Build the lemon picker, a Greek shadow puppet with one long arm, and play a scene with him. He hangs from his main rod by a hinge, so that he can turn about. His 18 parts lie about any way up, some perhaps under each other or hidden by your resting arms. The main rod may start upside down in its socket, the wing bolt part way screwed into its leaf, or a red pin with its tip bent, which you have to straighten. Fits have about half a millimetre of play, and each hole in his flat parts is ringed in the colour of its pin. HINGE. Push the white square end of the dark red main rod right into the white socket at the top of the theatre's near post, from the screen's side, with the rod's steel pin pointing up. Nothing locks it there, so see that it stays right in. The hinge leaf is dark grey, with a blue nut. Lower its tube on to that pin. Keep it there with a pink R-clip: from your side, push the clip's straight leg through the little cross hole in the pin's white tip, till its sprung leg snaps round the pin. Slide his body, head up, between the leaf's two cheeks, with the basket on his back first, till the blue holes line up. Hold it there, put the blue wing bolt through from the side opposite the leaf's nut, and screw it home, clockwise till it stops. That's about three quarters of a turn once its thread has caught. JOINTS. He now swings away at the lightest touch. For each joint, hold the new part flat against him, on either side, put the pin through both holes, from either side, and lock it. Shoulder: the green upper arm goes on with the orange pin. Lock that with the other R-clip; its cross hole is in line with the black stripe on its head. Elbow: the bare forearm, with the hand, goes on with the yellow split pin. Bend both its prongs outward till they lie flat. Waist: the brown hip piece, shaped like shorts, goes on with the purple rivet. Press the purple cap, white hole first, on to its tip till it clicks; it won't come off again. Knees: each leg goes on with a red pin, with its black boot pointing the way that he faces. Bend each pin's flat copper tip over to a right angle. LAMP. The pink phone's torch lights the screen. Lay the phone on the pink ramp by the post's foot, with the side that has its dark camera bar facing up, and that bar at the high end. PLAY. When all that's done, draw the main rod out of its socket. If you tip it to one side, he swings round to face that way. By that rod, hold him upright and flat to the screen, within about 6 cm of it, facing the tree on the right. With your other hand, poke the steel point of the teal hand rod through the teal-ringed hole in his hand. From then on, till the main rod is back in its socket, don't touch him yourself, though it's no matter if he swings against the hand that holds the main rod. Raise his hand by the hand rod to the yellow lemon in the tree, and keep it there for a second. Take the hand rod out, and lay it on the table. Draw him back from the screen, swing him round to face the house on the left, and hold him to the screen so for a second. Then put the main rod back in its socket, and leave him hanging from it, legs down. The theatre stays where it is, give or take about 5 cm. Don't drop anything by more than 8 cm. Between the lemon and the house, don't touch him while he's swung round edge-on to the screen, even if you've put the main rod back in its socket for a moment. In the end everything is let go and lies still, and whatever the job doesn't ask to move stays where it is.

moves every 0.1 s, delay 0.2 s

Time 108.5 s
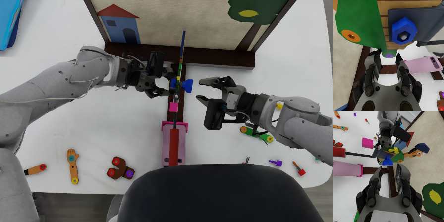C580 R523695305419541541516449584039e636647233 L512718312595530489489499401037e419647270

R508498501517494498500
R507498500517494499500
R506500500517493499500
R505500501517493498500
R503501501517493498500
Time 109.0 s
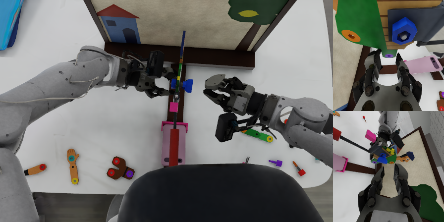C580 R527691305413527542504421561026e637646229 L512718312595530489489499401037e419647270

R502501500517493499500
R500504500517493499500
R499505500517492498500
R497506500517492498500
R497505501517493499500
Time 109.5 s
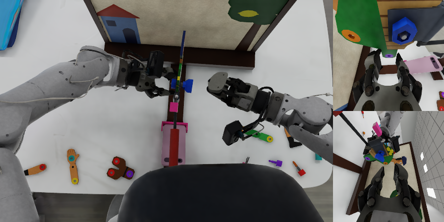C580 R528690306409516537496405530026e636647230 L512718312595530489489499401037e419647270

R496507500517493499500
R495508500517492498500
R493509500516492498500
R492509501517493499500
R491511500516493499500
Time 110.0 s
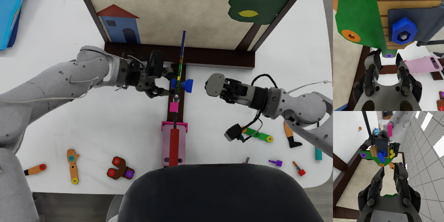C580 R527692307405508529491400499026e634650234 L512718312595530489489499401037e419647270

R492511501513494499500
R493508501510495499500
R494506501509496499500
R494506500508497499500
R494506501508497499500e493511503
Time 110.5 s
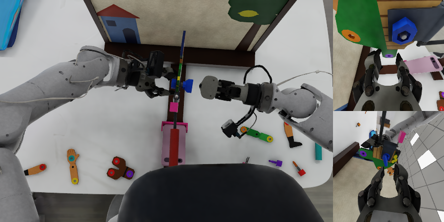C580 R523696307402503519491405470026e629655241 L512718312595530489489499401037e419647270

R494505501508497500500e493512503
R496504501505498501500
R497502500
hold
hold
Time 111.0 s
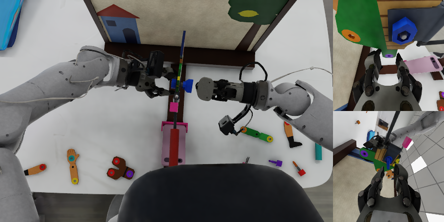C580 R521698307401501514493410458026e626659243 L512718312595530489489499401037e419647270

hold
R495501501500499502500
R491502501501498503500
R491503501500498503500
R494502500
R494501501
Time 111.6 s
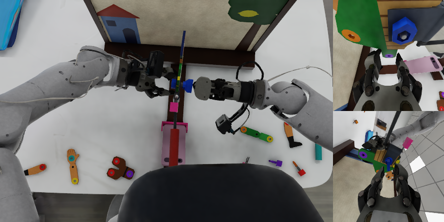C580 R519699308401498513496410457026e624660244 L512718312595530489489499401037e419647270

R493500501e496508499
R492500501e496509498
R494500500
R497500499500500501474
R499500500500500501474
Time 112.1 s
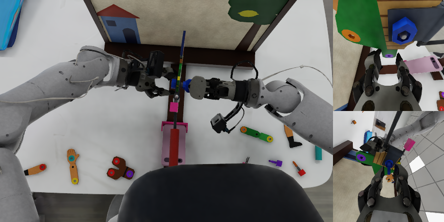C580 R516699308401497512497410457026e622663245 L512718312595530489489499401037e419647270

R499501500500500500487
R499501500500500500493
R500500500500500500493
R500500500500500500493
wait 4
R500500500481499502493
R500500500463499504493
R500500500458499505493
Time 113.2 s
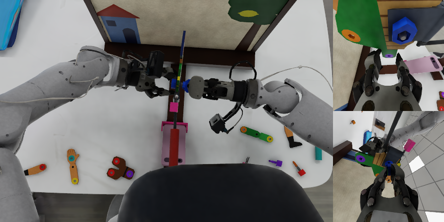C580 R515699308401497512498407463008e622664245 L512718312595530489489499401037e419647270

R500500500458499505493
R501500500458499505493
R501500499458499505493
R500500499470502504493
R499500499481506503493
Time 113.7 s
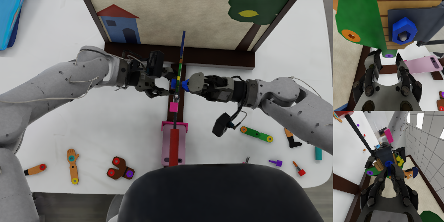C580 R515699308401498513506406533008e622663245 L512718312595530489489499401037e419647270

R499500499472504505493
R500500499461500507493
R501500500458499507493
R501500500459499507493
R500500499459498508493
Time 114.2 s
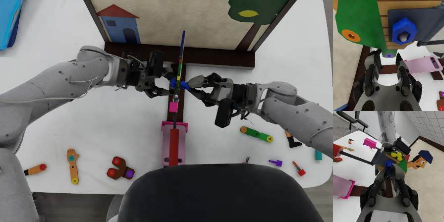C580 R515700307402499518516450585008e623663243 L512718312595530489489499401037e419647270

R501500500458498508493
R499500500469501503493
R498500499480504498493
R500500499472503502493
R501500499462501507493
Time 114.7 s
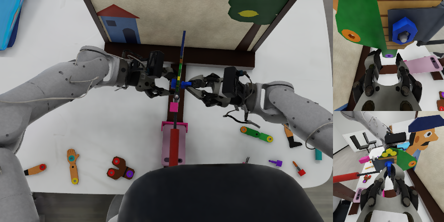C580 R514700307402500518517514597008e624663243 L512718312595530489489499401037e419647270

R500500499459500508493
R500500499459500508493
R500500500459500509493e500499502
R500500500459500509493e499501500
R499500499469499503493
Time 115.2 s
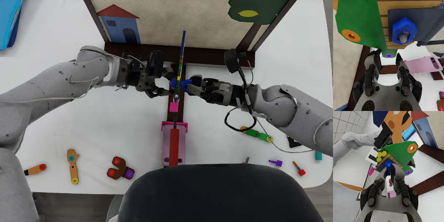C580 R514699306402503519515574565008e625659244 L512718312595530489489499401037e419647270

R499500499480497498493
R499500500491498498493
R500500499
hold
hold
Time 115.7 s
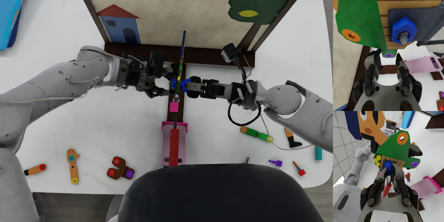C580 R514699306401507516510597522008e625658245 L512718312595530489489499401037e419647270

L500500500500500500516
L500500500500500500516
L500500500500500500513
hold
hold
hold
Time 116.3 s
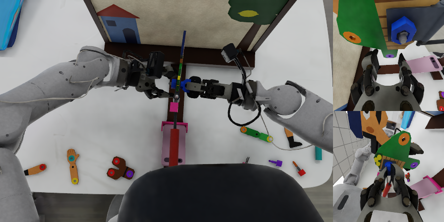C580 R514699306402507516510597522008e625658245 L512718311595530489488499401051e419647270

hold
R499500500480501504493
R499500500460502507493
R500500500455503508493
R500500500455503508493
R500500500467502506493
R499499500480500505492
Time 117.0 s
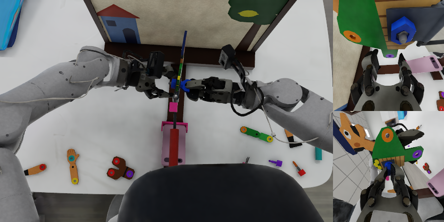C580 R514698306401507516503597475008e625658245 L512718311595530489488499401051e419647270

R499499499490500503492e499506497
R499499497e500505496 Le504495503
R499499498 Le504495503
R499499498
R499499498
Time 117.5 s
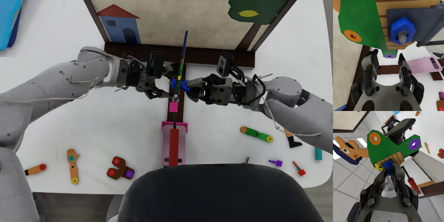C580 R514698306401506515496583444009e625659244 L512718311595530489489499401051e420646270

R499499498
R499499498
R499499498
R499499498
R499500498
hold
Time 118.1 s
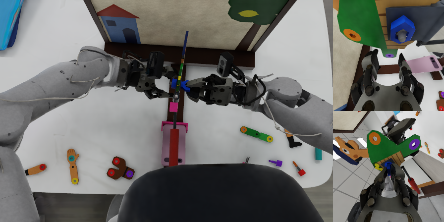C580 R514698306401506516496582443009e625660244 L512718311595530489488499401051e420646271

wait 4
R499500499500499500522
R499500499500499500522
R500500501501501500516
R502501503
R502501503
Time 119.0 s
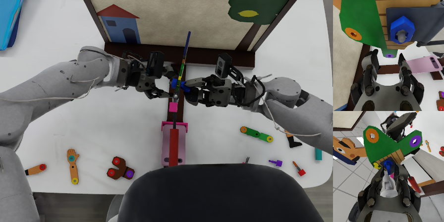C580 R513698305401505514496582443028e625660244 L512718311595530489488499401051e420646271

R502501503
R501501502
R514500499501500499500 L488496502
R527500496501499499500 L476493504
R526505495503495496507 L467501506499497503484
